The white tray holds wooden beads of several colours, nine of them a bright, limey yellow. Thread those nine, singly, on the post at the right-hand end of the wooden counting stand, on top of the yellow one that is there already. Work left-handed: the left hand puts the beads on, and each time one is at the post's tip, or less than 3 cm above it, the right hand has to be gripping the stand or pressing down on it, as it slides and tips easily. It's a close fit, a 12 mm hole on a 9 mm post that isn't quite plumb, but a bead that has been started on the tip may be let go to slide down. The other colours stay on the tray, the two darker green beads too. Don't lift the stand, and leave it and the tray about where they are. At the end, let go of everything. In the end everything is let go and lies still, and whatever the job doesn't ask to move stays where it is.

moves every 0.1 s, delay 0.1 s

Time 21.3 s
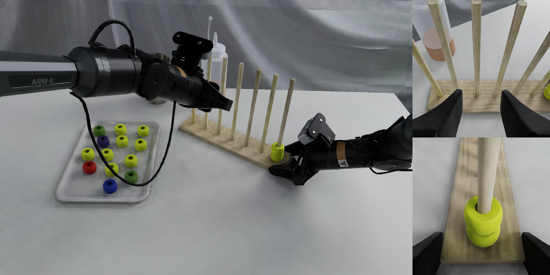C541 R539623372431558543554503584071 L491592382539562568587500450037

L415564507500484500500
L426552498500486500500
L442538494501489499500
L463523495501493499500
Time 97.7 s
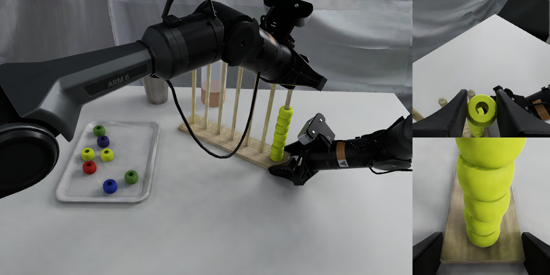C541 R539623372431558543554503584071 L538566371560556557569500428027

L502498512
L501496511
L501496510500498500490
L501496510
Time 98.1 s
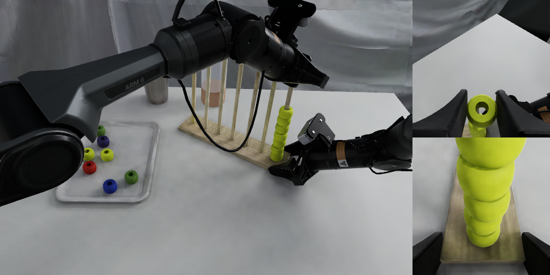C541 R539623372431558543554503584071 L540567373560556557569499428027

L501497510
L499497507
L497497505
L496496504
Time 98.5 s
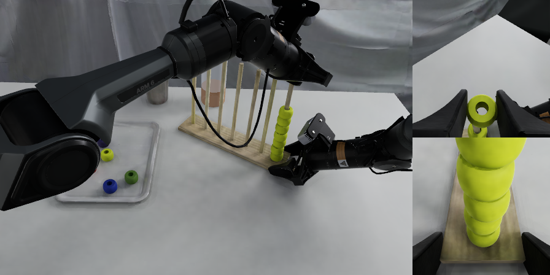C541 R539623372431558543554503584071 L542568375560557557569499428027

L495495504
L495495504
L495495504
L496495504
L497496503
L499498501
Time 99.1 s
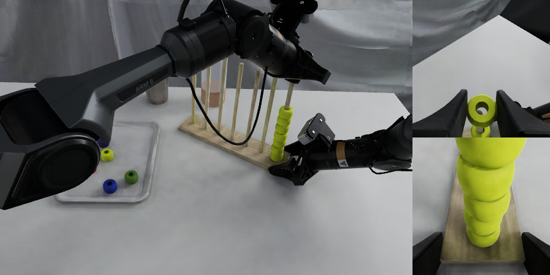C541 R539623372431558543554503584071 L541566376559556558570499429027

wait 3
L500502500
L500505500
L500508501
L501510501
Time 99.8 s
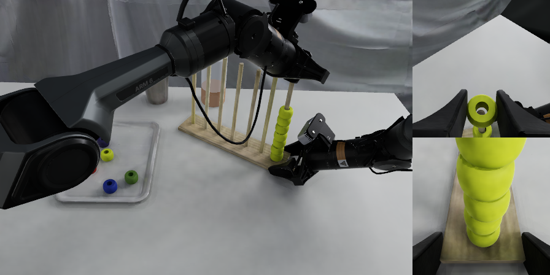C541 R539623372431558543554503584071 L540568376559557557570499429027

L501507501
L501506501
L501505500
L501502500
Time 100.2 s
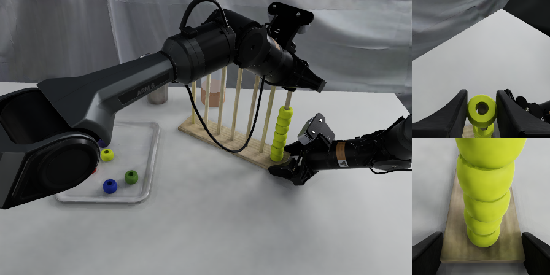C541 R539623372431558543554503584071 L540573376558558557570500429027

hold
L500496500
L500495499
L500494499
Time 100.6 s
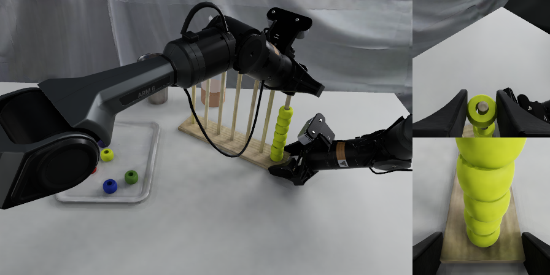C541 R539623372431558543554503584071 L540574377558558557570499429027

L500494499
L500494499
L500495500
L500496500
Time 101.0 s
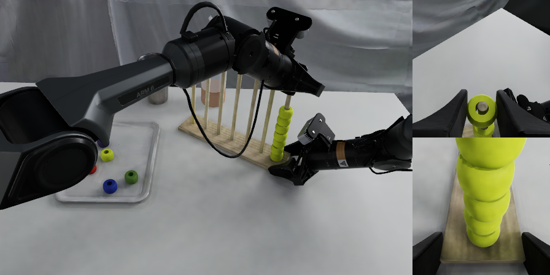C541 R539623372431558543554503584071 L540573376559557557570499429027

L501498500
hold
hold
hold
L500501500500500500514
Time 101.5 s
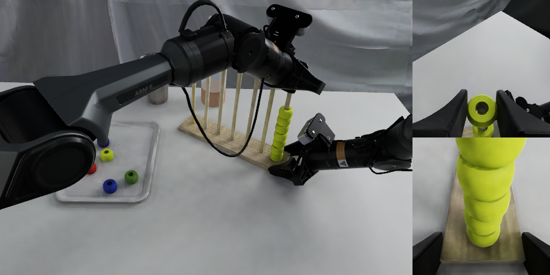C541 R539623372431558543554503584071 L540572376559557558570499429027

L500501500500500500505
hold
hold
hold
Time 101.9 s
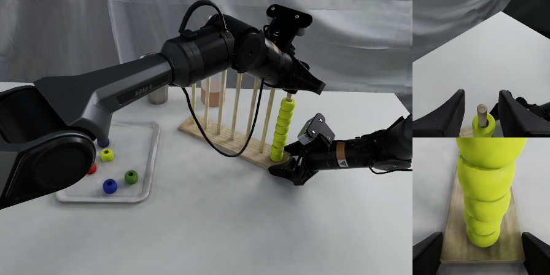C541 R539623372431558543554503584071 L540572376559556558570499429032

hold
hold
L496493496
L492486492
L481476481500500500506
